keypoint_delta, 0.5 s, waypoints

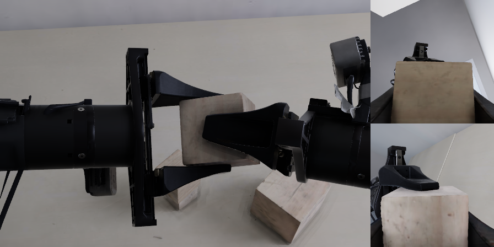R 41 370 256, -92 21 32, 33 85 41, 60. L 25 373 257, 97 19 15, -6 -42 91, 60. Camera 686, 0 81 59, 100 0 0

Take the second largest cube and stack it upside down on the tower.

R500500500511528514489472486 L500500500502517463498483537
